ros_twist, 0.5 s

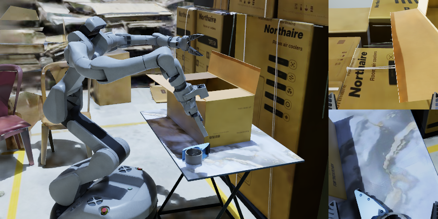R 674 -185 186, 36 32 -88, 40 -90 -17, 118. L 467 567 436, 93 -36 1, 1 -1 -100, 119. Camera 1021 -1668 825, -32 88 -34, 94 34 0

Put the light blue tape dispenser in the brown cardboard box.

right_twist: {linear: {x: -0.045, y: -0.019, z: -0.067}, angular: {x: -0.30, y: 0.15, z: 0.39}}
right_gripper: {position: 0.119}
left_twist: {linear: {x: 0.093, y: 0.069, z: 0.003}, angular: {x: -0.01, y: 0.00, z: 0.08}}
left_gripper: {position: 0.119}
